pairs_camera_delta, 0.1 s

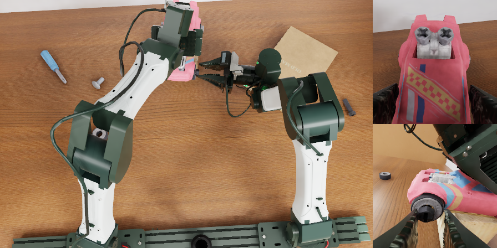R 46 -152 885, -99 -12 7, 13 -98 15, 33. L -19 -247 875, 10 -44 89, 99 10 -6, 87. Camera 886, -1 -33 -94

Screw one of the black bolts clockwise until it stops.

R: position x=+4 y=-2 z=+3 rotation rx=+33.8 ry=+4.6 rz=-2.2 grip=+1 | L: position x=+0 y=+4 z=+7 rotation rx=-0.9 ry=-0.9 rz=+0.9 grip=-11
